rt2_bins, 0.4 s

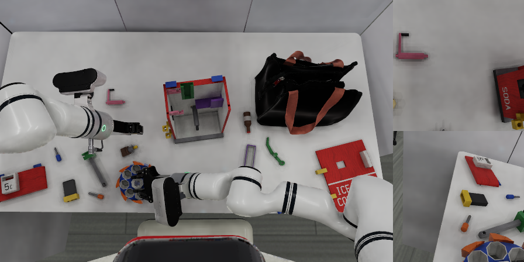R 209 146 88, 7 77 -63, 95 13 27, 30. L 332 148 171, 17 -27 -95, -3 -96 26, 26. Camera 147 -11 866, 25 0 -97, -1 -100 0

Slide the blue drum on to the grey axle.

0 131 107 130 137 129 108 254 128 128 128 128 128 128 141
